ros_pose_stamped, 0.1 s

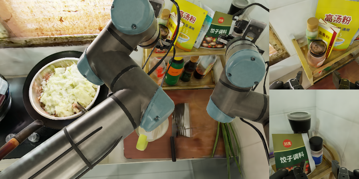R 562 -411 404, 72 -43 -54, -52 -86 0, 56. L 555 -112 413, 47 -25 -85, -48 -88 0, 65. Camera 134 -28 911, 45 -2 -90, -5 -100 0
right_pose: {position: {x: 0.5618, y: -0.4110, z: 0.4037}, orientation: {x: 0.846, y: -0.235, z: 0.460, w: 0.128}}
right_gripper: {position: 0.0562}
left_pose: {position: {x: 0.5548, y: -0.1118, z: 0.4128}, orientation: {x: 0.931, y: -0.238, z: 0.268, w: 0.067}}
left_gripper: {position: 0.0653}

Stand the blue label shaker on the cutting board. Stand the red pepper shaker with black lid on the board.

right_pose: {position: {x: 0.5701, y: -0.4154, z: 0.4016}, orientation: {x: 0.846, y: -0.235, z: 0.461, w: 0.128}}
right_gripper: {position: 0.0560}
left_pose: {position: {x: 0.5630, y: -0.1174, z: 0.4105}, orientation: {x: 0.932, y: -0.237, z: 0.267, w: 0.068}}
left_gripper: {position: 0.0651}
